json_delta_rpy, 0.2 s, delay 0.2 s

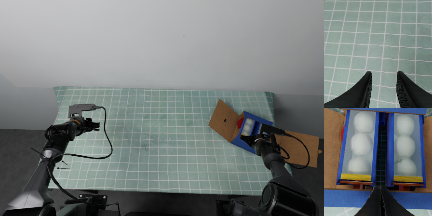R 299 -428 94, 47 -22 -86, -38 -93 4, 0. L 326 336 184, 58 12 -81, 11 -99 -6, 29. Camera -7 -4 911, 50 1 -87, 3 -100 0

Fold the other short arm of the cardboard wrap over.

{"right": {"position": {"x": 1.6, "y": -0.8, "z": -5.1}, "rotation": {"roll": 0.3, "pitch": -0.1, "yaw": -0.1}}, "left": {"grip": 0.30}}
